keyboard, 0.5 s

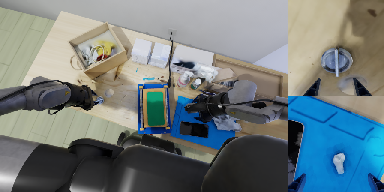R 275 711 83, -21 98 -2, -11 0 99, 73. L -255 717 146, 20 98 7, -31 0 95, 37. Camera 769, 1 98 22, 100 -1 0

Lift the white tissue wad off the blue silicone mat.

R> d1 f24 w3 k1 q2 j6 x38
